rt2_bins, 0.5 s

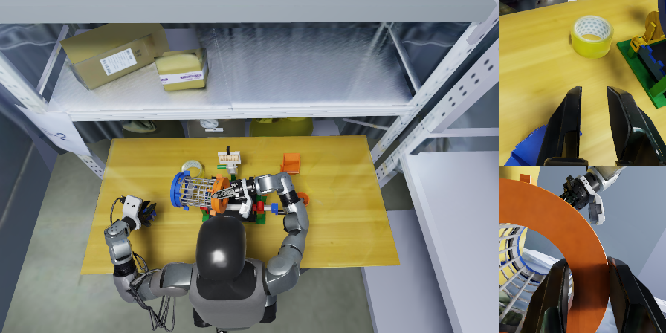R 245 54 284, -18 96 -21, -32 14 94, 25. L 255 291 174, 78 -37 -51, -40 -91 5, 19. Camera -82 -38 1116, 46 -2 -89, 0 -100 2

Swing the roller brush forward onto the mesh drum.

0 154 91 113 145 71 137 255 128 128 128 128 128 127 195
